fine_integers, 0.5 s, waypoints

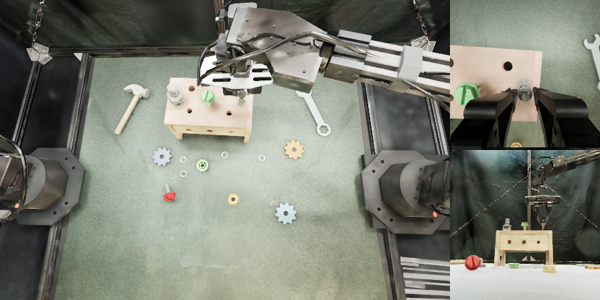R 193 -56 181, 20 -3 -98, 1 -100 3, 18. L 0 335 260, -1 -20 -98, 100 -1 -1, 49. Camera -58 -45 645, 25 5 -97, 2 -100 -5
19259,-5639,18129,30959,253,3154,1779,-40,33516,26015,21277,21133,-2216,4874

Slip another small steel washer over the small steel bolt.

19403,-5628,16814,30504,437,3426,300,-61,33540,26006,21283,21123,-2219,4938
